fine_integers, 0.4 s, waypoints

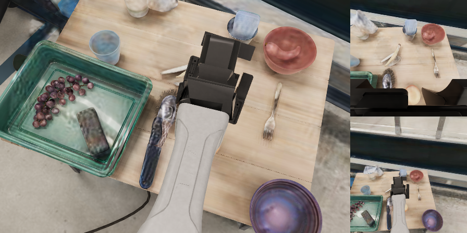R 440 18 146, 57 -2 -82, -5 -100 -1, 74. Camera 148 1 756, 37 12 -92, 31 -95 0
43971,1812,14591,29952,-851,9331,7400

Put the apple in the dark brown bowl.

38107,290,15134,30443,166,7602,7371
